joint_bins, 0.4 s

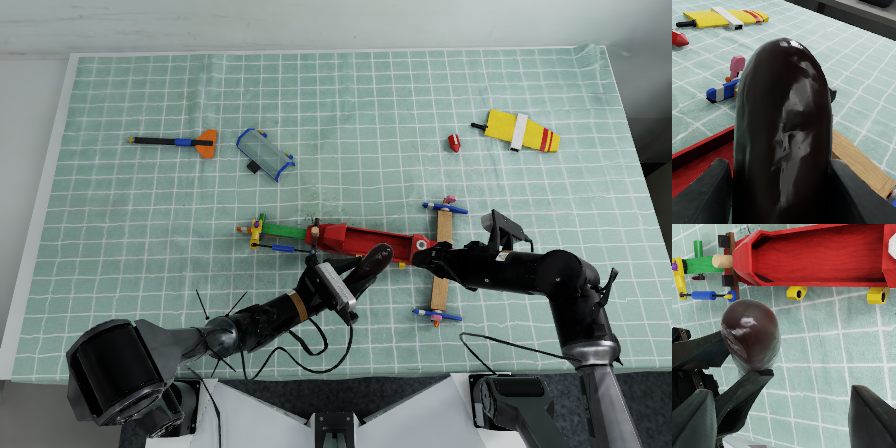R joints 0 59 -45 41 65 1, 207 -162 213, 30 59 -75, -12 -75 -65, 55. L joints -56 96 -27 5 -51 -13, 215 -55 132, 47 -84 -27, -84 -52 16, 38. Camera 6 0 928, 36 -1 -93, -2 -100 0

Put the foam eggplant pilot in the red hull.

130 131 148 153 122 100 138 120 133 128 123 111 127 85
